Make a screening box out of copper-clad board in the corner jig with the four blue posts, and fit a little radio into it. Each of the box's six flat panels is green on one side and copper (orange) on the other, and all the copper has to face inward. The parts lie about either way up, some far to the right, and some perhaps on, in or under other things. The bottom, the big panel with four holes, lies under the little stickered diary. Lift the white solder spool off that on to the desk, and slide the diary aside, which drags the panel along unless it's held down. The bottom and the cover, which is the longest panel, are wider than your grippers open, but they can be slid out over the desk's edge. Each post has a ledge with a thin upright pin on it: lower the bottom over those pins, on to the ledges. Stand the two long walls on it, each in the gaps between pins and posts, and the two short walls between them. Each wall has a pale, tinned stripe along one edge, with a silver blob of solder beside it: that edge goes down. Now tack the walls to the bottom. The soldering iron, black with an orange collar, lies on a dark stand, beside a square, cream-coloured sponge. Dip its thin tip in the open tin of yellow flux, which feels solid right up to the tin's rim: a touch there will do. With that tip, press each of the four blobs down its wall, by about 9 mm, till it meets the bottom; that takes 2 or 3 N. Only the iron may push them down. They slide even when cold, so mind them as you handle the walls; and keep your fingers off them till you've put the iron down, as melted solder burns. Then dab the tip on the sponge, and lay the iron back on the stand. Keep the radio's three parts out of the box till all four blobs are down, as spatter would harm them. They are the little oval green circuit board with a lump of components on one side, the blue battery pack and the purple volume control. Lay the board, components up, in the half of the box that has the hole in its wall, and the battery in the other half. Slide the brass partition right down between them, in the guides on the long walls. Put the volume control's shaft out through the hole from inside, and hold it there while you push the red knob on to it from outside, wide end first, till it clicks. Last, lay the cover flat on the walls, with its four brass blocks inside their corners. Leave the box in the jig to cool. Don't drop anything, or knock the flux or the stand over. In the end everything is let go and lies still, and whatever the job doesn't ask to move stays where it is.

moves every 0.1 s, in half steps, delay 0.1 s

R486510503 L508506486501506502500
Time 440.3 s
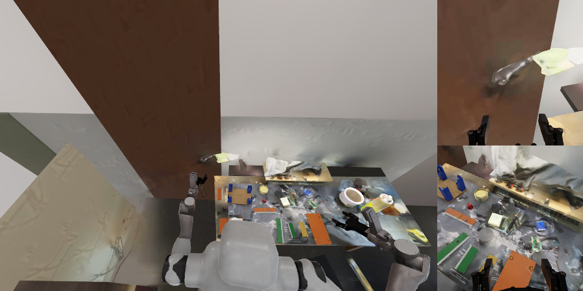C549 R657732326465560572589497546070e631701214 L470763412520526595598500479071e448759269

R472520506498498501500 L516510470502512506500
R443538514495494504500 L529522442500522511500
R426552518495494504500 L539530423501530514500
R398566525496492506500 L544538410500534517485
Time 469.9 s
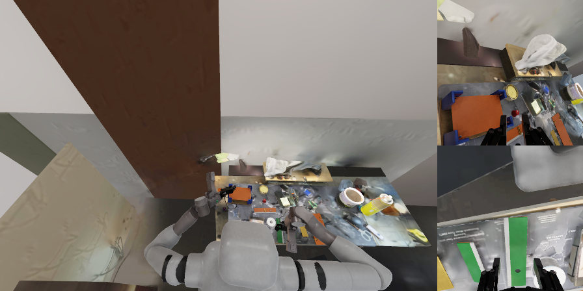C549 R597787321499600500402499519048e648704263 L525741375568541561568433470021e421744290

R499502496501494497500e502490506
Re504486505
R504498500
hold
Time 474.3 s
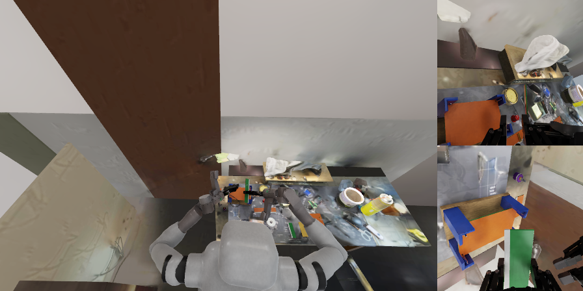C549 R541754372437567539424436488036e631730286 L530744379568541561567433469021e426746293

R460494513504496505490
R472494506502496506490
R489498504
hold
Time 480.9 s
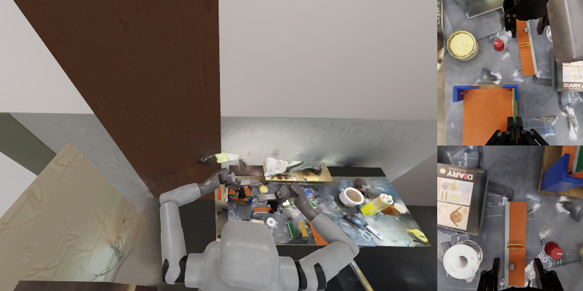C549 R584787358476597500499500600049e638717287 L545769370548588495489500401003e442702336

L500506500
L502506499
L504506500
L504504499
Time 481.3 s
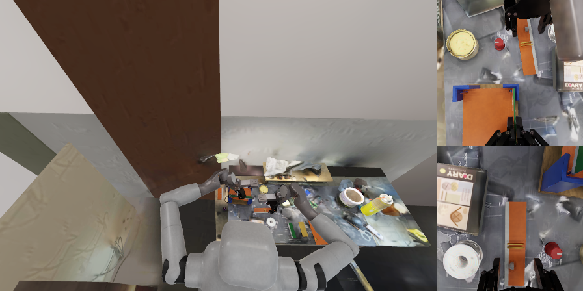C549 R584787358476597500499500600049e638717287 L546770371548588495489500401003e442702336

L502504499
L500504500499500496498
L497504499
L497508499499500496498
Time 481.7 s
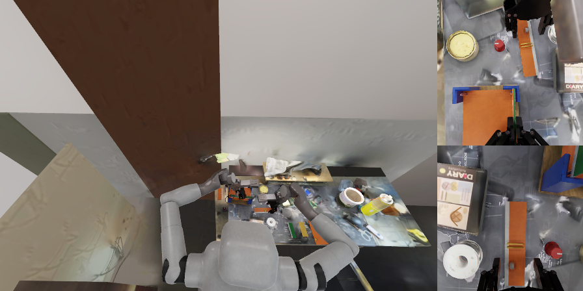C549 R584787358476597500499500600049e638717287 L546771371549587494489500401003e442703336

L499508498
L499506498
L499506498
hold
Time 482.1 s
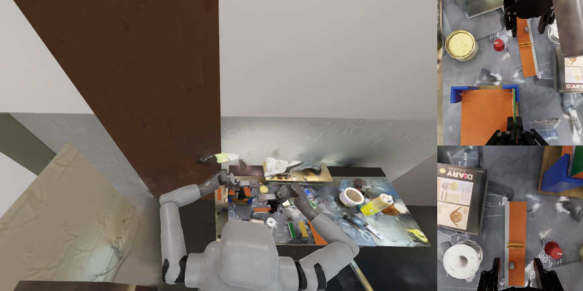C549 R584787358476597500499500600049e638717287 L545772370550587494489499401003e442703335

hold
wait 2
L499502498
L499506498
L499510498
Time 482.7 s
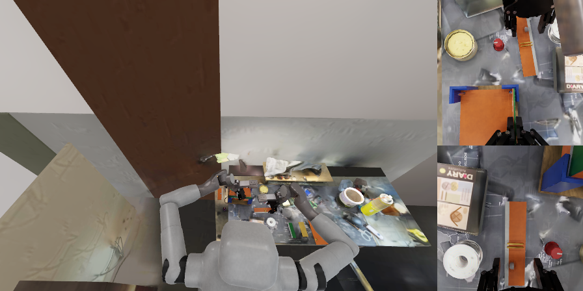C549 R584787358476597500499500600049e638717287 L545773370550586494489499401003e442704335

L499514498
L499514498
L500514500
L500514500
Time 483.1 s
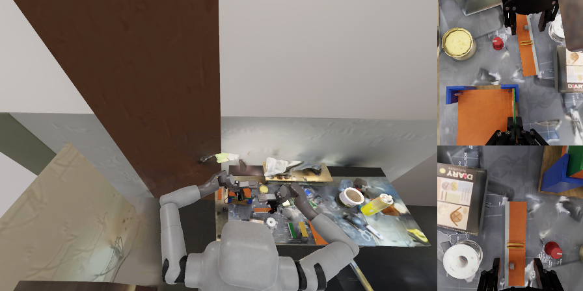C549 R584787358476597500499500600049e638717287 L545775370550586494489500401003e442705335

L500514500
L499512498
L500508500
L500504500
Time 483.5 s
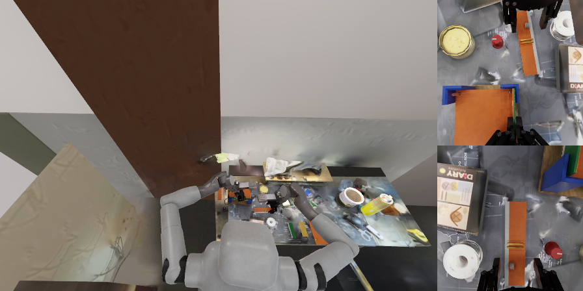C549 R584787358476597500499500600049e638717287 L545777370550586494489500401003e442706335

hold
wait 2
L499502498500498500514
L499502498500498500513
L499500498500500500511
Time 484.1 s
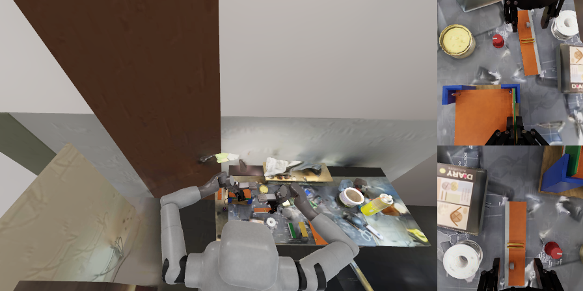C549 R584787358476597500499500600049e638717287 L545778370550587494490500401013e442706334

hold
hold
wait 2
R500514500 L500488500
R500528500 L500478500
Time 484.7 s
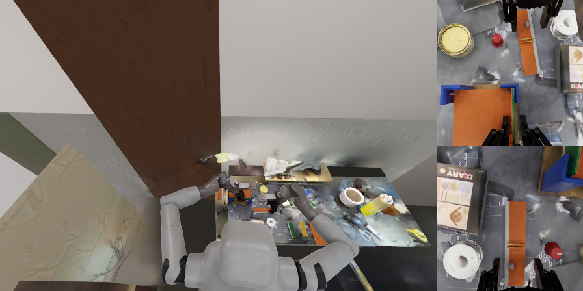C549 R584788358476597500499499600049e638717287 L545777370550587494489500401015e441706334

R499536496 L499466503
R496536495e501492508 L496458501
R497528497e503484512 L494458502
R504516499 L493460503
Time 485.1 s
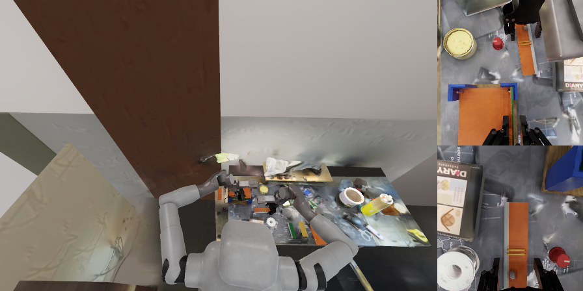C549 R583795358476597500499500600049e638717288 L544770370550587494489499401015e440703335

R503510501 L493472503
R500510500 L496482501
R497508499 L498492501
R497508497e502484510 L500496500
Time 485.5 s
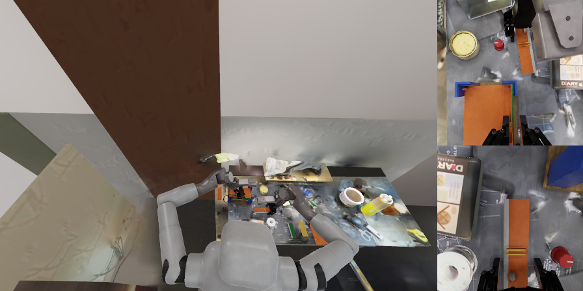C549 R584796358476597500499500600049e638715289 L543767370550587494489500401015e439701335

R497508497500500500460e502484510
R502508495499500498460
R503508497499500498462
R503506497499500498465
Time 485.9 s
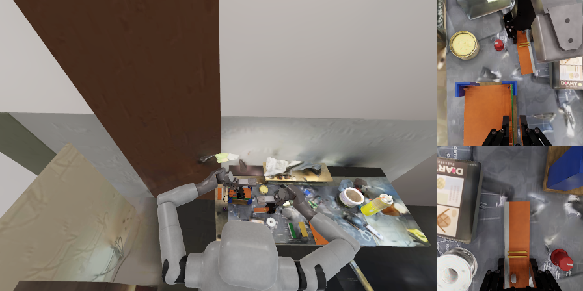C549 R583796358475597500499500600035e639714289 L543767370550586494489500401015e439701335

R503506497499500498465
R503508497499500498465
R503508497
R501506497
R503506497
R503508497
R501508497
R503506497
R503506497
R503508497
R501508497
R501506497
R503506497
R503508497
R503508497
R503492497 L494492500496492495500
R503476497 L488486503494484490500
R498454501502496499490 L474478504489470483500
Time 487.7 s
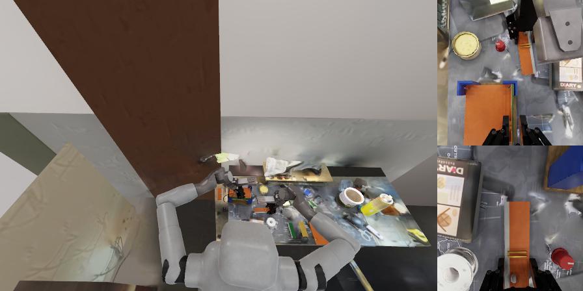C549 R584794357476597499500501600035e639713289 L542765371553585496495498400015e435703333

R491440505505494502490 L467470502483460479500
R480444510516488509490 L455458505479448474500
R470454512524482512490e520470479 L450450504476440471500
R455452511534474517490e521470470 L448452503476440471506
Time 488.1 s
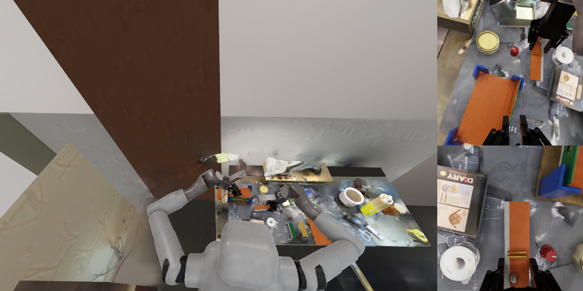C549 R580784359471595507492490599035e642709286 L534756373567574507530482406015e424713323

R444442516542468520490 L451454502478444470506
R428438524548464524490 L458462502482452475506e458532441
R419438534553464525490 L464468501484458481500e455498457
R413442542554466524490 L467476504487468488500
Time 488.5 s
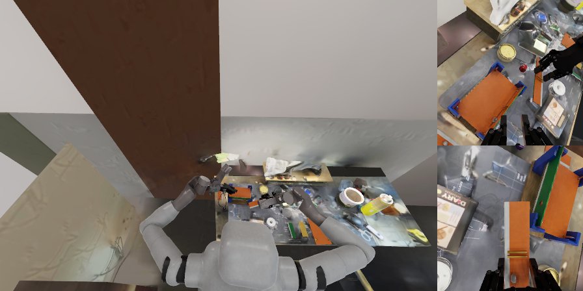C549 R566771366452582530474454585035e644706282 L526747374574563523556462426022e416723311

R409444546553466525490 L477480501489476489500
R408450545548470524490 L484488502493484494500
R410452546545474523490e475550523 L489494500497490497500e483482494
R421456535535478518490e475550523 L496498500497494497500e485480500
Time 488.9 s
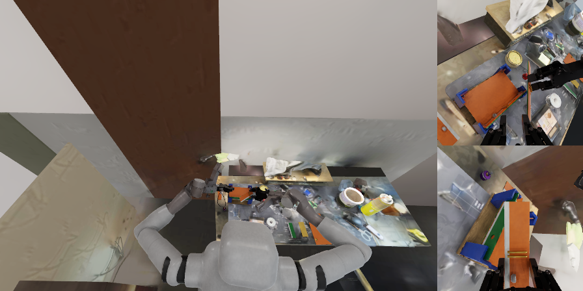C549 R549760376432559544469423555035e642710284 L522744374574561529562455436022e412722308

R429458528528484517490
R446462521522488513490
R456466513515490511490
R471476509509494507490
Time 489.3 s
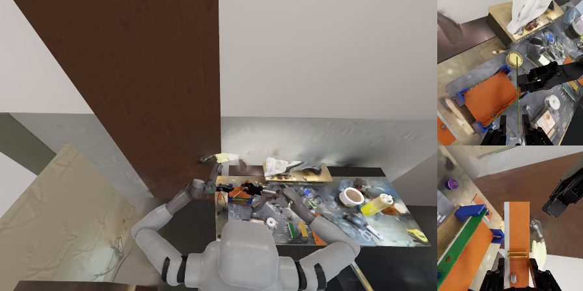C549 R537753381423544545473412539035e639716287 L522744374574561529563454437022e410719308

R481484505508496503490 Le495486504
R490492502 Le495486504
R494496500
R496496500
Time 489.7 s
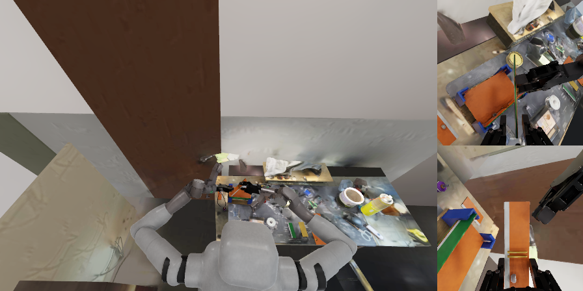C549 R536751382422542546473411536035e637717289 L522744374574561530563454437022e410718308

R496496500
R496496500
R496496500
R497498499
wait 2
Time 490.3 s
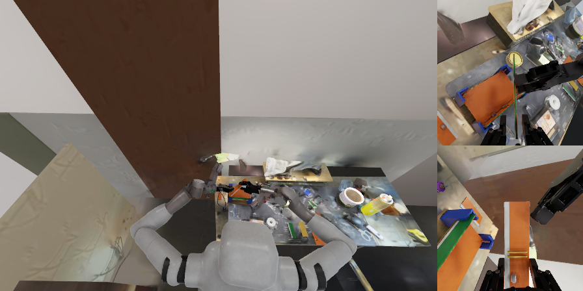C549 R535751382421542546473411536035e637717289 L522744374574561529563454437022e410719308

hold
L511506502
L521514505499500496500
L528520506496500495500
L528524506496500495500
L526520505
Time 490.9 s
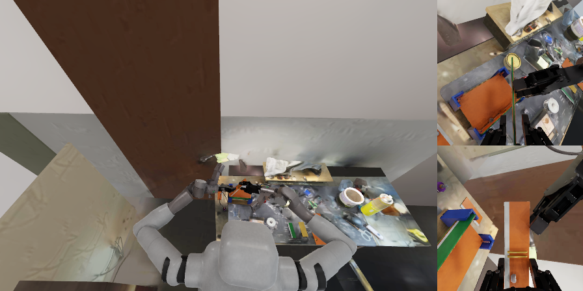C549 R535751382421542546473411536035e637717289 L527746375575559529561452437022e413720310

L519518505
L515514505
L512512504
L507508502498500501478
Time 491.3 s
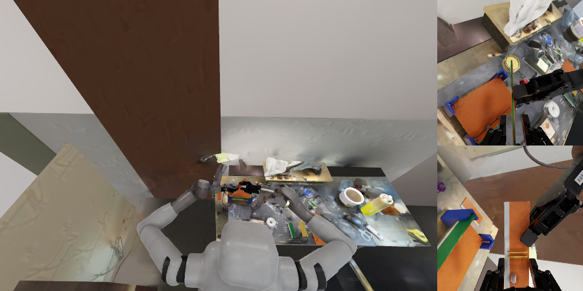C549 R535751382421542546473411536035e637717289 L530749376576559529561451437022e415722311

L503506501498500501479
L500504500500500500489
hold
hold
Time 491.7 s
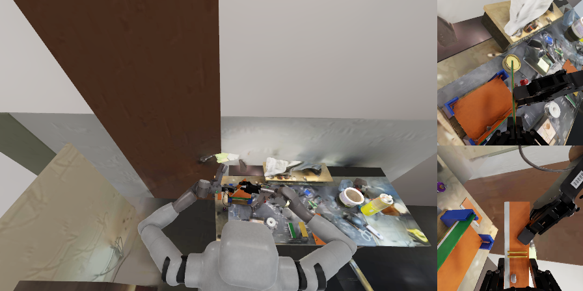C549 R535750382421542545473410536035e637717289 L530749376576559528561451438003e416723311

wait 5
R500500500500500500515
R500500500500500500515
R500498500500500500513
hold
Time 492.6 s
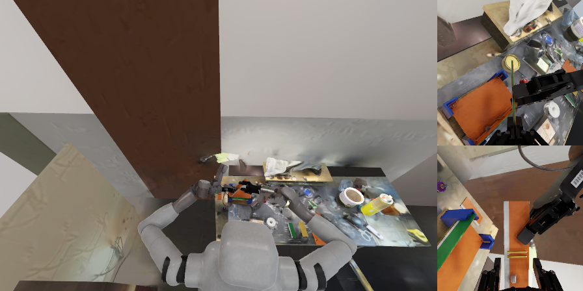C549 R535751382421542546473411536048e637717289 L530750376576559528561451438003e416723311

hold
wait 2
R510494494 L494508513505506502499
R521488488 L489518526510512505499
R540486476500502500500 L490528540518524508499
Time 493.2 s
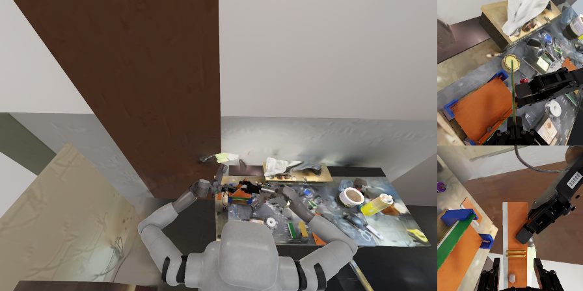C549 R537749381421542546473411536048e639715286 L529751378576559527559455433003e416722313

R552484469501504502500 L497532546524536508499
R564510460503522507500 L506532549529548508499
R569538456504538516500 L514530548534554510499
R579572433503552518500 L517526545532554511499
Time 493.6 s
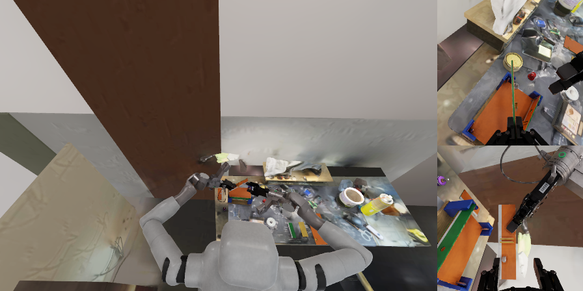C549 R549748375427533559486407535048e645708275 L531757386580558513533475409003e421716319

R591584424502560521500 L518522540530550510499
R592590411500562522490 L513518538524542508499
R592588411499562520490 L512516532520538507499
R588580408498564518487 L508514527517530506499
